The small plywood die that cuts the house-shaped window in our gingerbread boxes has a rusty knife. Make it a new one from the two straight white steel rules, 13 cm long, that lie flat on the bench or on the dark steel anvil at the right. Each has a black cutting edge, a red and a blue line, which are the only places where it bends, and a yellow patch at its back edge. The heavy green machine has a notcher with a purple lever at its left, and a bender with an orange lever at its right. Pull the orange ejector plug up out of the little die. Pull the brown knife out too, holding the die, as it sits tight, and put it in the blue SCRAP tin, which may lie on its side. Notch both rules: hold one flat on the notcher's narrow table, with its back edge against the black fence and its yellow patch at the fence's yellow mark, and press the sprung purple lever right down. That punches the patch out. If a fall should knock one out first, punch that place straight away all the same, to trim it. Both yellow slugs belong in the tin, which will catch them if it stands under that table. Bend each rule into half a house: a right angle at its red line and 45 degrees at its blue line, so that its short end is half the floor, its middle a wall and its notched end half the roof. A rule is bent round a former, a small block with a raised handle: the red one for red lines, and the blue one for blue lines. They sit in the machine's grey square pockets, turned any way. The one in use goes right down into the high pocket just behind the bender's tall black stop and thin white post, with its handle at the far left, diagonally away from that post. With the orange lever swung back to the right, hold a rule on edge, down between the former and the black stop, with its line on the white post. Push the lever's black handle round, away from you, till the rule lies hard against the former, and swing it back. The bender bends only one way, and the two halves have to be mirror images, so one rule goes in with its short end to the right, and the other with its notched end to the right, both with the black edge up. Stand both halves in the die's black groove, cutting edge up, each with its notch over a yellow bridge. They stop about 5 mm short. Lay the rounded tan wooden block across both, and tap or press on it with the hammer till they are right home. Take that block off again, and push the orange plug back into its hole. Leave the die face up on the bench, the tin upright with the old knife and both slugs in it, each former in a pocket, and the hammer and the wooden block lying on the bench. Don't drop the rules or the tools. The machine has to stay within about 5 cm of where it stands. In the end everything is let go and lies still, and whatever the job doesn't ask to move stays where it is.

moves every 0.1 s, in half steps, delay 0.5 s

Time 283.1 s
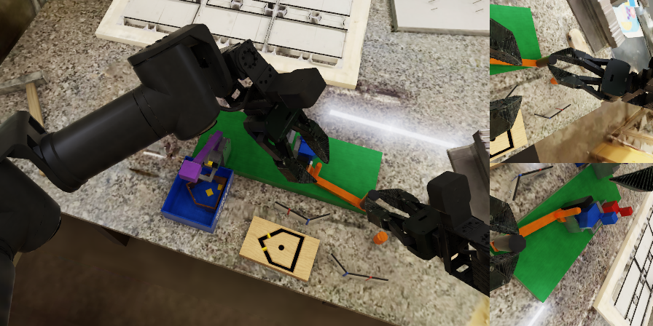C565 R562677316463567565587499550022e608629196 L533655321563569465449504414042e427613288

R497504499 L499496515496496495500
L499496503
L501496502
L503494501
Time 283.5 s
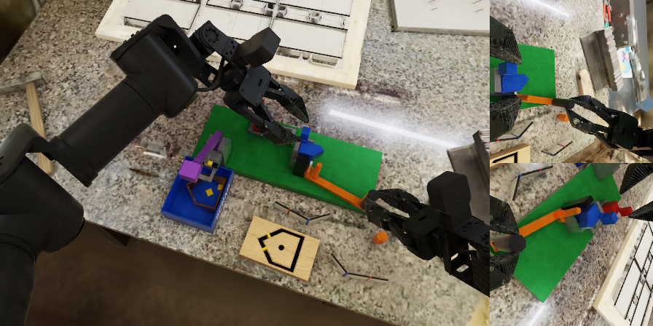C565 R562677316463567565587499550022e608629196 L529661344576558472465501406044e434615289

L500494500
L500494500
R497504499 L501494502
L499496503
